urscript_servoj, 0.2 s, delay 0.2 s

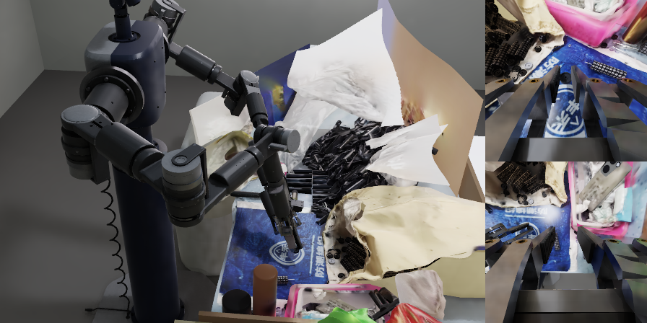R joints -3 51 5 -97 76 86 58, 511 -325 221, 26 0 -97, 1 -100 0, 36. L joints 27 98 6 -62 143 -31 140, 524 -181 63, 44 -63 -64, -81 -59 2, 17. Camera 502 -1497 1273, -9 82 -56, 99 11 0
servoj([-0.0447, 0.8853, 0.0833, -1.7013, 1.3250, 1.4943, 1.0130]) # right
rq_move(134) # right
servoj([0.4716, 1.7068, 0.1060, -1.0775, 2.4896, -0.5370, 2.4497]) # left
rq_move(196) # left

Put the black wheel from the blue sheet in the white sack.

rq_move(124) # right
servoj([0.3660, 1.6044, -0.0157, -1.4043, 2.3804, -1.0769, 2.2609]) # left
rq_move(207) # left
